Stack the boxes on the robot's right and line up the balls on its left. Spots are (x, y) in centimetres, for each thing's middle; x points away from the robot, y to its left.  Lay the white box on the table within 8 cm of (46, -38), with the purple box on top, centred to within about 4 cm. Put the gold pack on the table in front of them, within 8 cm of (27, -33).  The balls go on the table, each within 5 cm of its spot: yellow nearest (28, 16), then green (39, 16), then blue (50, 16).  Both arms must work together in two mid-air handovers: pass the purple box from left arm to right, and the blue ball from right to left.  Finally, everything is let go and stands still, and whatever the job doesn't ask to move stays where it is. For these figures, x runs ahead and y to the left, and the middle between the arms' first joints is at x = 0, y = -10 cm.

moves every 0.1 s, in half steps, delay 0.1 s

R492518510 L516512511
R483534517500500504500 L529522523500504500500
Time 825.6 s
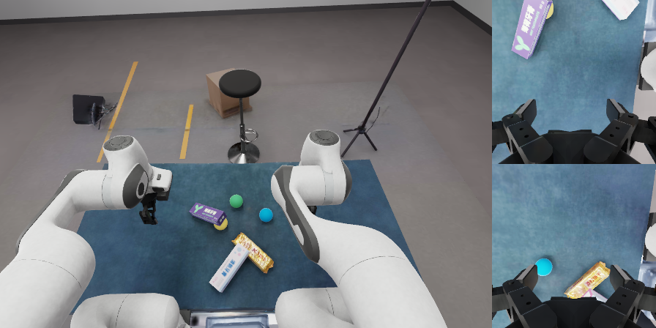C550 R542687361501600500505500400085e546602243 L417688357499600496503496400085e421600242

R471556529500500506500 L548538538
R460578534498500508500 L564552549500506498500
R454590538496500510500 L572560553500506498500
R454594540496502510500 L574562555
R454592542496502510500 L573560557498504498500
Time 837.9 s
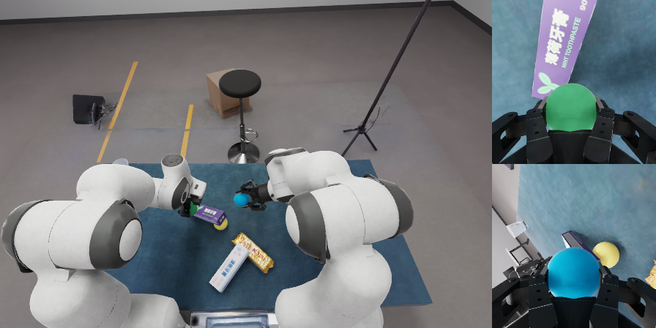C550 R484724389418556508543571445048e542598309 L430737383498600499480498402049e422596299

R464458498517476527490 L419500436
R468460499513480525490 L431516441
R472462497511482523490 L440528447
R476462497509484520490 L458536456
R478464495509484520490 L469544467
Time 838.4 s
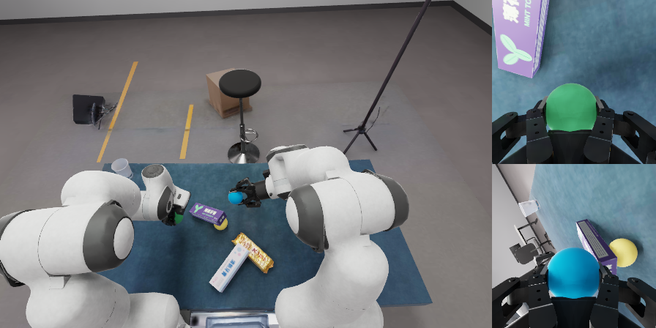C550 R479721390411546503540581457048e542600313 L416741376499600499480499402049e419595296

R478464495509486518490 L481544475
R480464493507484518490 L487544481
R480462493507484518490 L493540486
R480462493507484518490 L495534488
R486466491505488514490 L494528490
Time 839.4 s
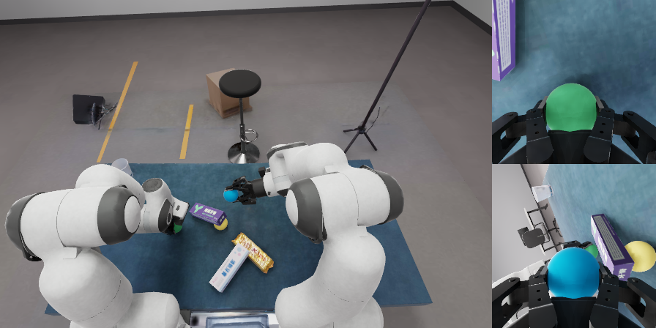C550 R474718391407537498535587466048e543602318 L413754372499600500480500402049e418599308

R499476488500494506490 L492514498
R503482488 L494514498
R502488490 L494508498
R502492492 L494504498
R500494494 L494502498
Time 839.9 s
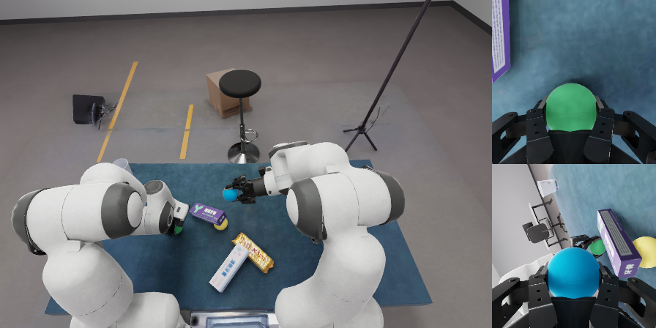C550 R474715390406533496533589467048e543602317 L413757372499600500480500402049e418601311

R500498494 L494500498
R498500494 L494500498
R498502494 L494500498
R498502494 L494500498
R500502496 L494500498
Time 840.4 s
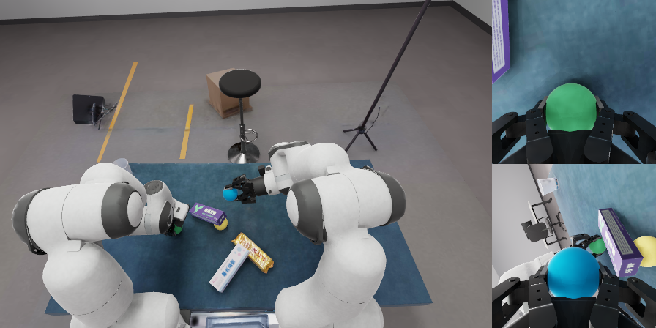C550 R474714390406534495533589468048e543601317 L413757372499600500479500402049e418601311

L496500496
hold
L502500496
L504500496
L504500496
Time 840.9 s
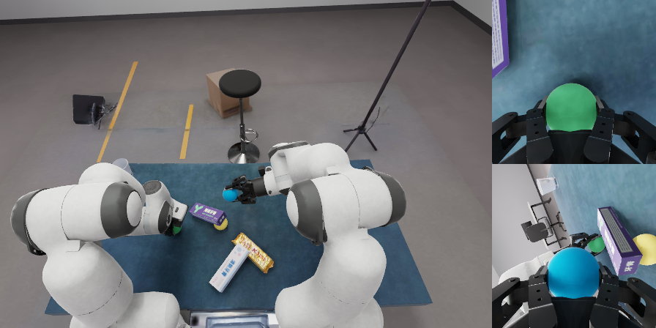C550 R474714389406534495533588467048e543601316 L412757372500600500478500402049e417601311

L504500496
L504500496500500498536
L504500496500500500536
L504500496500500500536
L504498498500500500528
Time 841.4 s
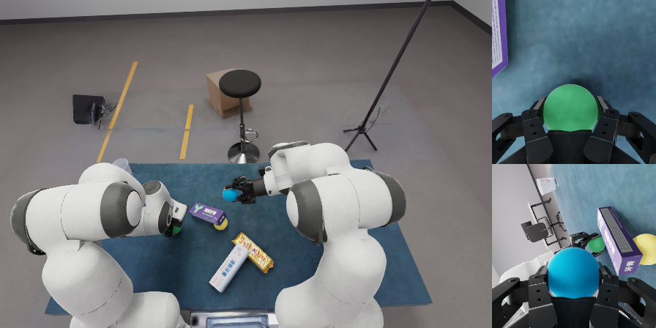C550 R474714389406534495533588467048e543601316 L412758372500600500479500402061e417601311

L502496502500500500520
L502496504500500500511
L500496504
L500496504
L500496504
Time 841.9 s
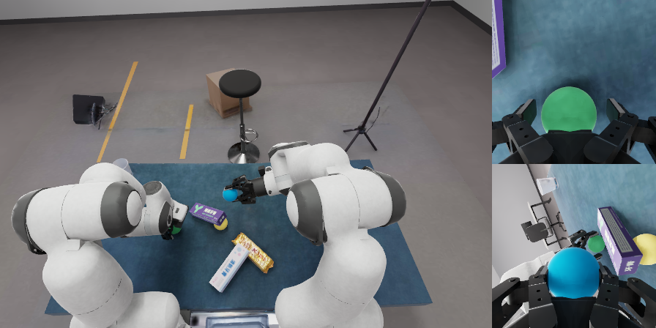C550 R474714389406534495533588467048e543601316 L413758371500600500478500402085e417601311

L500496504
L500496502
L500496502
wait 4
L500474498
L500452496
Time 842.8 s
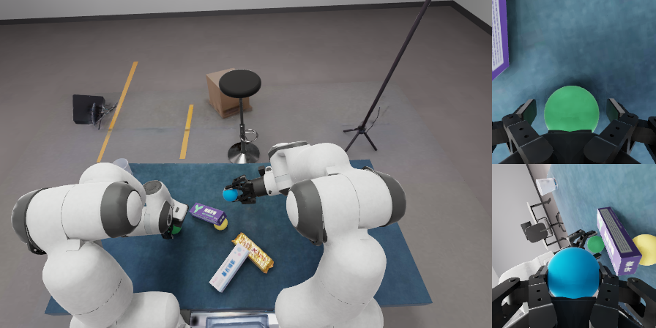C550 R474715390406534496534588467048e543601316 L412757372500600500478500402085e417601310

L508428500498496492500
L516414501497492484500
L528412503493488472500
L532416505490486461500
L540426512488484455500
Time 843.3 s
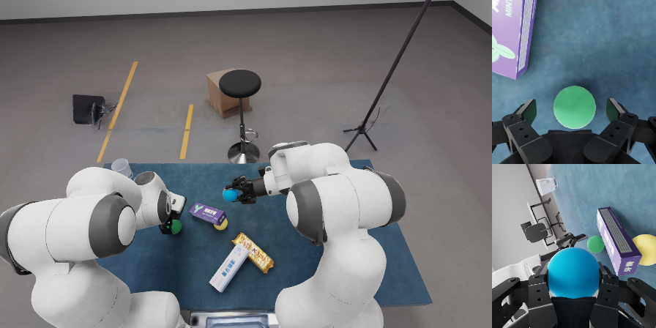C550 R474715390406534496534588467048e543601316 L416746373510599497485499401085e418597301

L543436518488482453500
L549446522486482453500
L551454522486482453500
L553458524486482453500
L551462526486482453500
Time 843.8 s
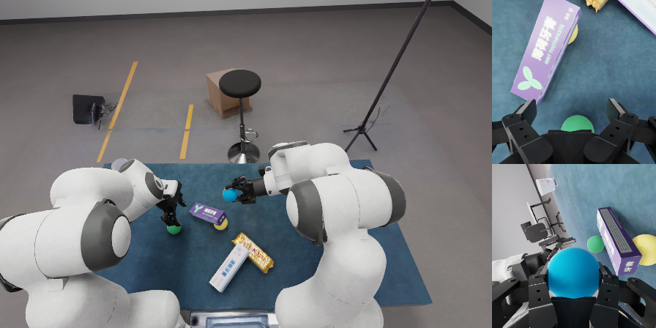C550 R474715390406534496534588467048e543601316 L427733376540591492497493400085e418595295

L549466528486480453500
L547470530484480453500
L547472530484480453500
L547472530484480453500
L547474532486480453500
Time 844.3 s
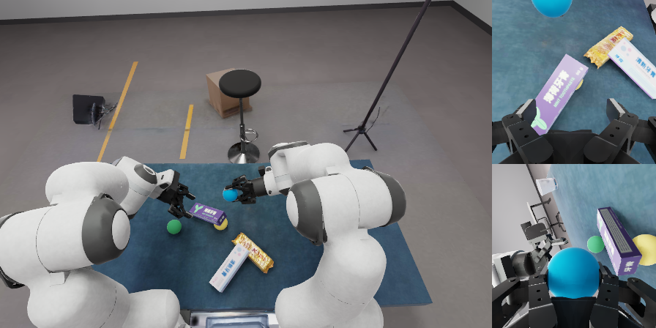C550 R474715390406534496534588467048e543601316 L440722380567574492507484402085e417596297

L545474530486480453500
L541478528486482455500
L535482528486484459500
L527486525488486465500
L521490523489486469500
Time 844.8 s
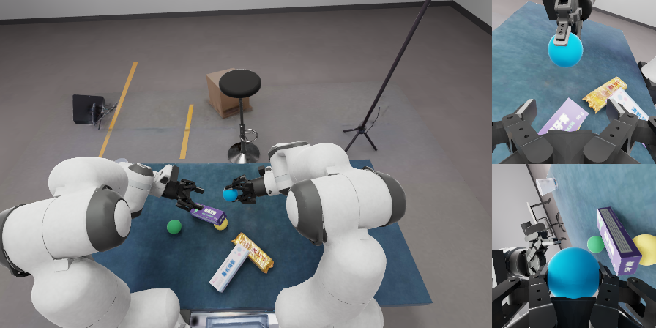C550 R474715390406534496534588467048e543601316 L451714384586552496512473404085e415597302

L517494519491488474500
L513498517491488478500
L509500514493490482500
L505502512493492484500
L506504510493492486500
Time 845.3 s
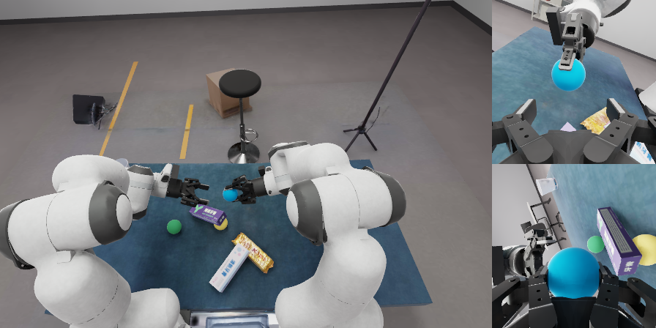C550 R474715390406534496534588467048e543601316 L457710387593538500514467407085e414599306

L504506510493494486500
L504506510493494488500
L504506510493494488500
L504506510493492488500
L506506510493492488500
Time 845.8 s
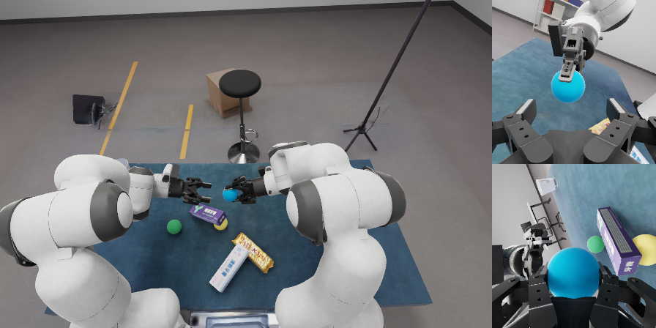C550 R474715390406534496534588467048e543601316 L459708388595530503514464408085e414599307

L502510508492494492500
L498514504494496494500
L494516502494498496500
L492516502494498498500
L492518504
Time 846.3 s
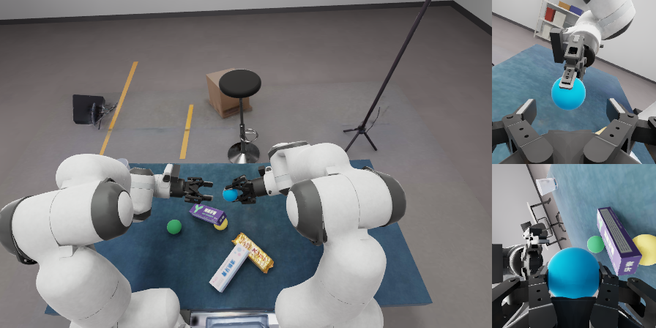C550 R474715390406534496534588467048e543601316 L461707389596526504514463408085e414600308

L492518504
L494516504
L496512504
L498506504
hold
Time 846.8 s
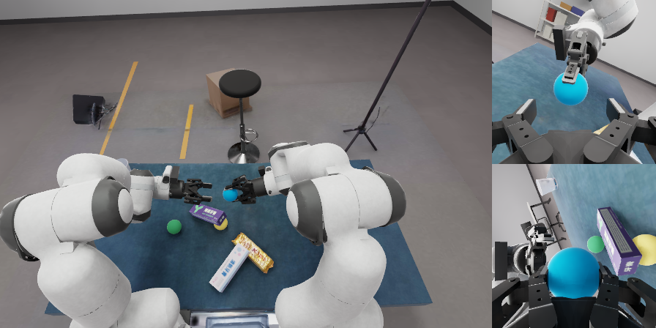C550 R474715390406534496534588467048e543601316 L460709389596526505515460409085e413600310

hold
L500496498
L500496498
L500498496
L500498496
L500498496
L500498496
L500498496
L500498496
L500498496
L500498496
L500498496
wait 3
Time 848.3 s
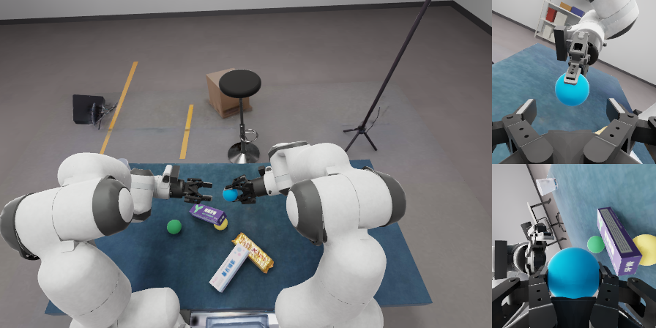C550 R474715390406534496534588467048e543601316 L460709389597526505515460409085e413601310

hold
hold
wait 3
L518506503
L536512504
L552516504
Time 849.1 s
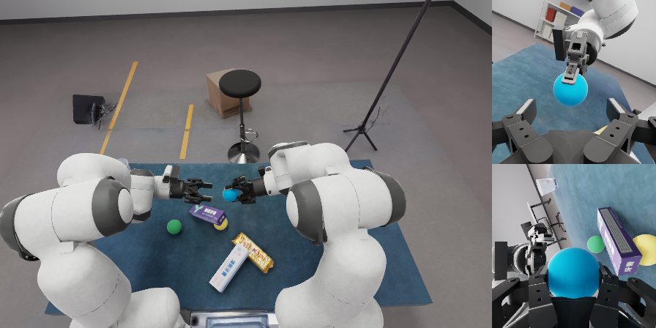C550 R474715390406534496534588467048e543601316 L460709389597526504514460409085e413601310

L562520509
L559524513
L553526514
L541528516
L535528518
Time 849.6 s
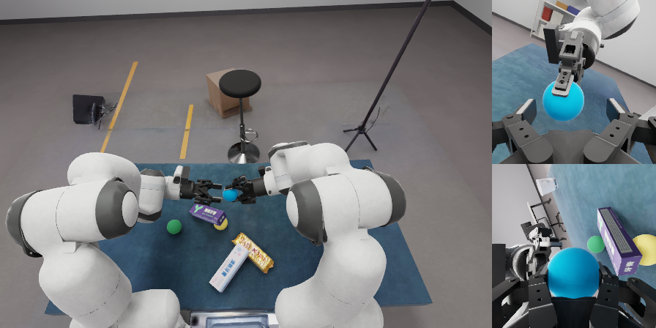C550 R474715390406534496534588467048e543601316 L471709388597525502513460409085e416601310

L529528517
L527526517
L525526517
L523526517
L523526517
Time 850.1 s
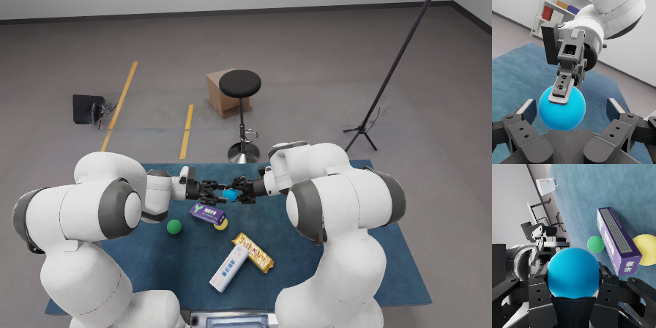C550 R474715390406534496534588467048e543601316 L475710388597525502513459410085e417601311

L521526517
L523526517
L523526517
L519524517
L513522517
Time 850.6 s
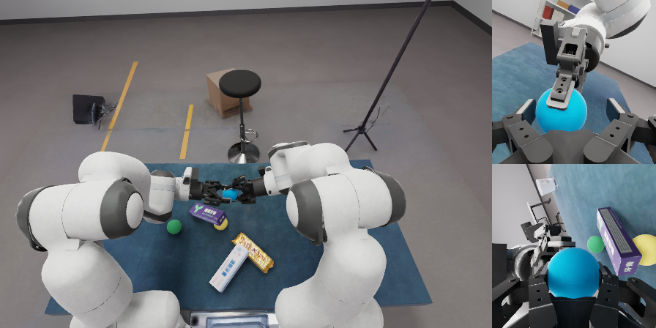C550 R474715390406534496534588467048e543601316 L478711388597525503513459410085e418601312

L509520516506498502500
L507520516506498502500
L507520516506496502460
L507520516504496502460
L507518514504498500460
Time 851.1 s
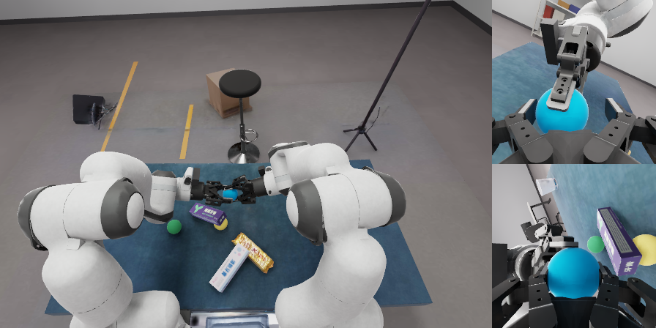C550 R474715390406534496534588467048e543601316 L479712389596526504514460410077e418601312

L508512508502500500460
L510508502500502498460
L510502496500502498460
R496496498 L508500494500502498460
R494494498 L506498494500502498460
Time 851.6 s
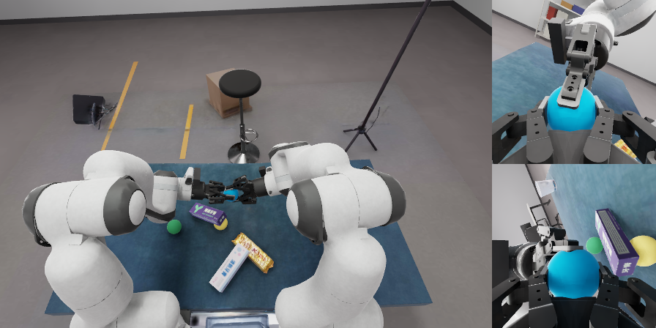C550 R475715390406535496534588467048e543601317 L479714391596526506516461409048e418602314

R494494498 L506498494498502500460
R494494498 L506498494
R494494498 L506498494
R494494498 L506498494
R494494498 L506498494
R494494498 L506498494
R494494498 L506498494
R494494498 L506498494
R494494498 L506498494
R494494498 L506498494
R494494498 L506498494
R494494498 L506498494
R494494498 L506498494
R494494498500498502537 L506498494
R494494498500498502537 L506498494
R494494498500498502537 L506498494
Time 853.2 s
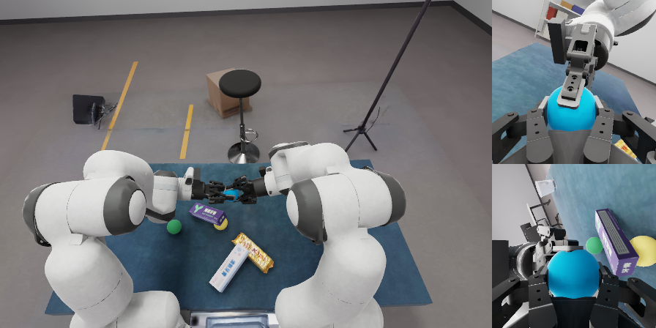C550 R474715390406535496534588467052e543601317 L479714391596526505516461409048e418603315

R496494498500498500530 L504498496
R502496498500500500521
R506498498498500500512 L494496500
R508502498 L490496504
R510502496 L490496504
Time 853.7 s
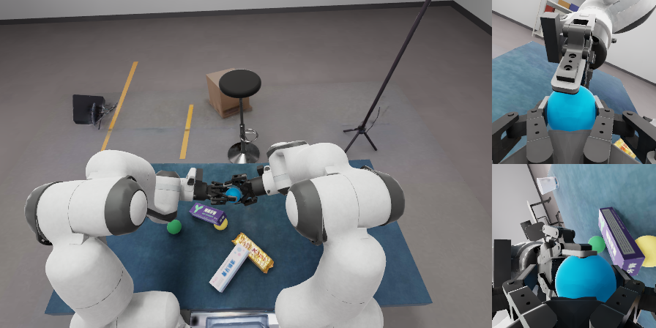C550 R473714390406534495534589468085e543601317 L481715390596526504514461409048e419603315

R510502496 L490496504
R510502496 L490496504
R508502496 L492496502
R506502494 L494496502
R502502494 L498496500
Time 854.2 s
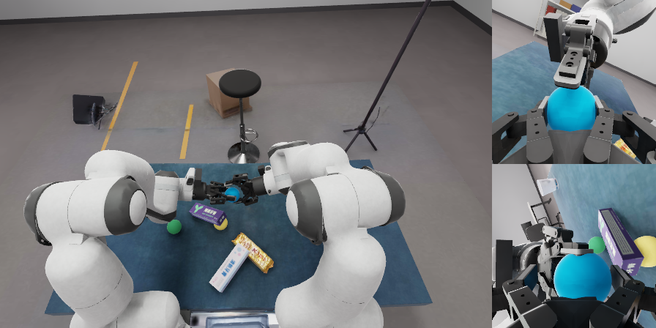C550 R474714390406534496534588467085e543601317 L480715390596526505515460410048e418603315

R502502494 L500496498
R500502494 L500496498
R500500496 L500496498
R520492499 L500496498
R540484500 L500498498
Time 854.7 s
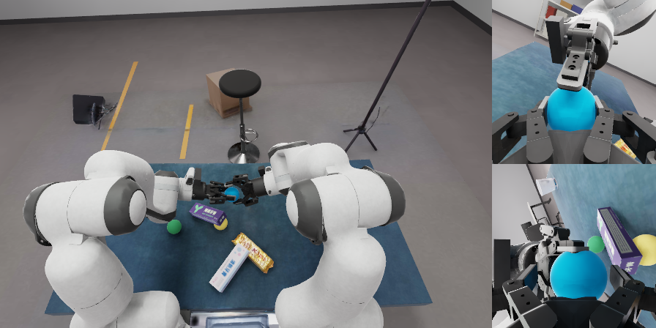C550 R474715390406534495534588467085e543601316 L480714390596526505515460410048e418603315

R562482491498500494500 L480506499
R577480479495502486500 L460514502
R564494453489502475500 L440522505506508506490
R545504430484502465500 L430528509509514512490
R520516415480502457500 L429530511515522519490
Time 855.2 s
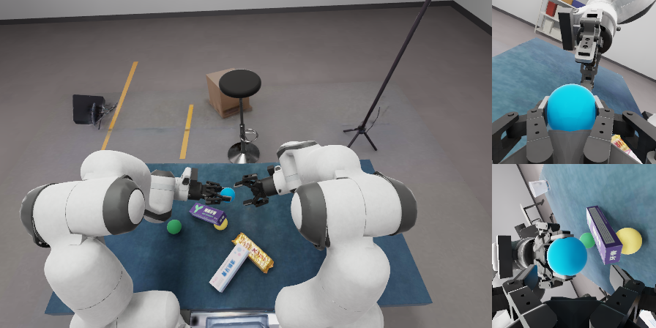C550 R485713387408540493539584463085e545599311 L474716390595530503515462409048e417602314

R506528410480502451500 L433532513521528525490
R494536410482502449500 L437536515525532529490
R490538411482502449500 L437540517525534531490
R492540414482504449500 L437542517527534533490
R494540416482504449500 L437544519527534533490
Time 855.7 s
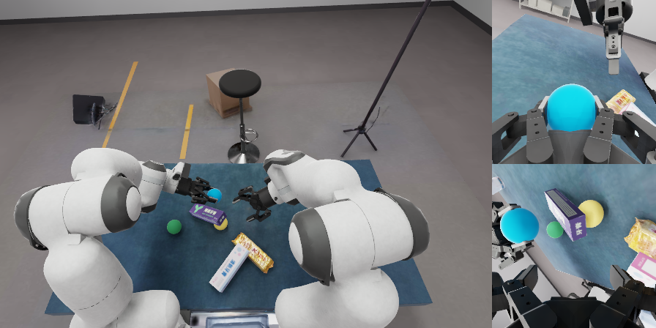C550 R485718370422560484559564451085e541595297 L460719391588547492505474404048e415602314

R496540418484504449500 L437546519527534533490
R498540420484502449500 L437546517526534535490
R497538428486502451500 L437548517526536535490
R497536434488502453500 L439546517526536535490
R498532446492504460500 L439544517526536535490
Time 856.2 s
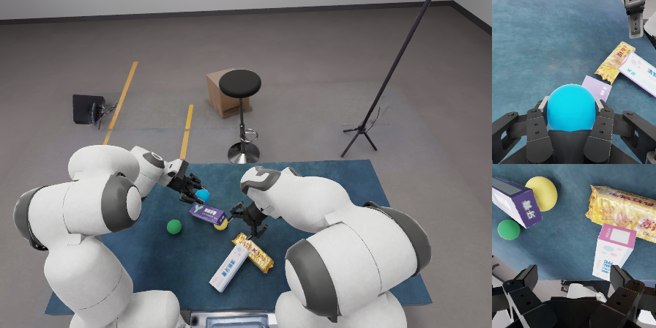C550 R483725353442577473574536443085e538593287 L446725393571568484489487401048e415602314

R498528454494502464500 L437542515526536535490
R500524462495502470500 L437540515527536533490
R499522470497502474500 L435538513525536533490
R497520478499502478500 L435536513525536533490
R497518482501502480500 L435534511524538535490
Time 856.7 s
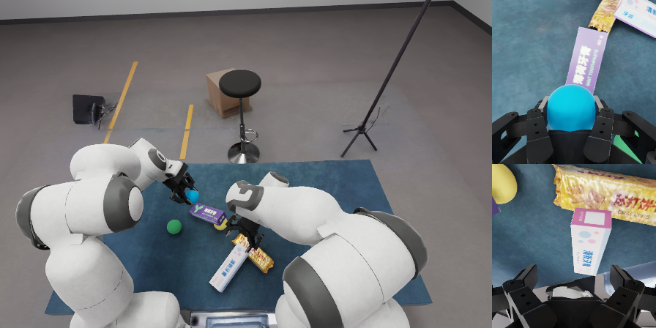C550 R483730343457584466579516440085e537593284 L433731395549585482471497404048e416602314

R497516486501500482500 L438536509526538535490
R497516488503500484500 L440538505526538535490
R494514492503500484500 L442542499524538535490
R494514492503500486500 L444546497524538535490
R494514494503500486500 L452548496523536533490
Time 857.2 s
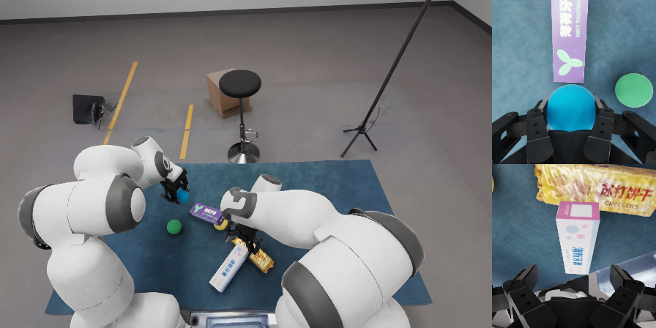C550 R483732338464586462579507440085e536593283 L420737399524596488452501413048e417602314

R492514494503500488500 L460552494521534529490
R492514492503500488500 L470552493517530525490
R492516492503498488500 L478552495515528523490
R492514496504498490500 L486552495511522517490
R492512502504498494500 L492550498507516512490
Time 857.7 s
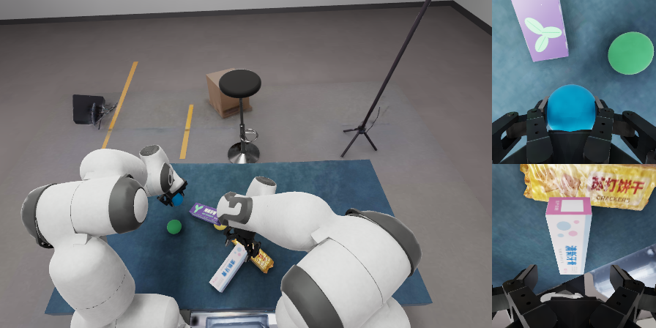C550 R483733335470587460579500439085e535593283 L412744399504600498437501422048e419603315

R492510508506498496500 L496548498504510508490
R494510510506500496500 L498544498502506504490
R494510510506500496500 L500542498
R492510510506498498500 L500540498
R492508508 L502540498
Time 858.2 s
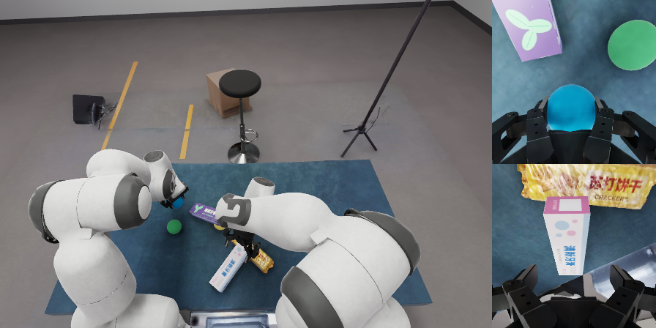C550 R483733335471587461579499439085e535594283 L412748399501600500434500425048e419604318

R494506504 L502540498
R496506504 L502540500
R498502504 L504540500
R498502502 L504534500
L504528500
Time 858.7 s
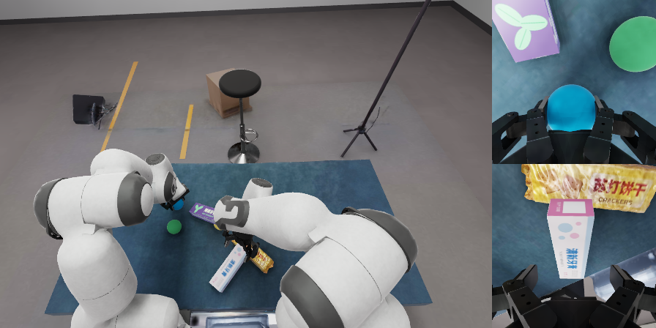C550 R482734335472588462580500440085e535594284 L411752399500600500434500425048e419606320

R498498502 L504522502
R498496502 L506520502
R498496504 L506518502
R498496502 L506514502
L504508502
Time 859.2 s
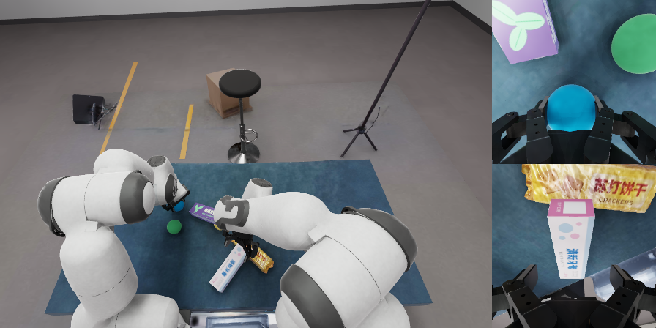C550 R482734335472588462580500440085e535594284 L411755398500600500433500425048e419607322

L502502504
L502498504
L500496502
hold
hold
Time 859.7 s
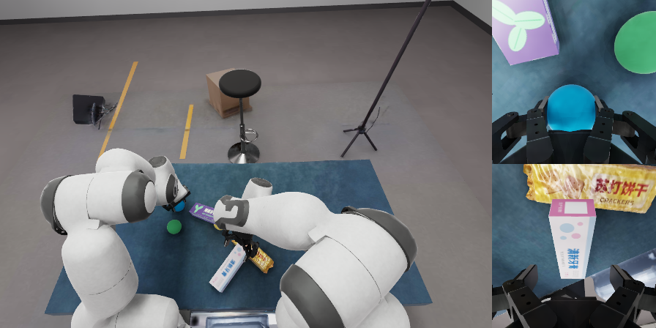C550 R482734336472588463580500440085e535594284 L412755399500600500433500426048e420607323

hold
R494518492 L500498498500500500537
R489536485 L500498498500500500537
R483552481 L500498498500500500537
R477564477 L500498498500500500529
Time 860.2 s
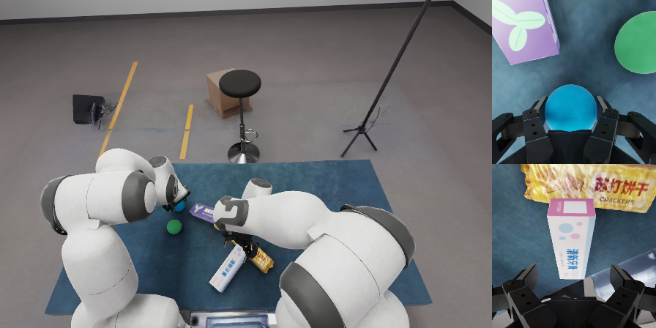C550 R482736335472588462580499440085e534594286 L412755399500600500433500426060e420607322

R477564477 L500474498500500500521
R479560477 L500450498500500500512
R483552481 L508430496494496494500
R485544485 L514418491487494485500
R487536487 L525420487479488475500
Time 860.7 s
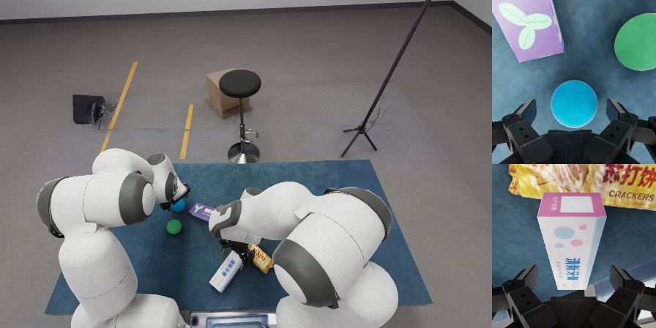C550 R479745331473588461580498440085e532595296 L412751400502600500433501425085e419606320

R488530489 L533428485473486467500
R488526491 L537446486472486465500
R488526493 L539460488471486467500
R488524493 L537474490475488471500
R488524495 L536484492477490473500
